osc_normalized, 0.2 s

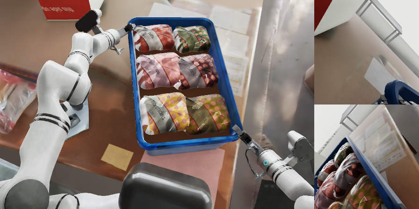R 383 -196 161, 69 47 -55, -5 -73 -69, 25. L 691 273 160, 84 -14 -52, 29 -70 65, 22. Camera 1 -2 952, 45 9 -89, 27 -96 3

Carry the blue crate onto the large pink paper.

[-0.004, -0.007, -0.001, 0.000, 0.003, 0.001, 1.00, -0.001, 0.003, 0.000, 0.000, 0.001, -0.004, 1.00]
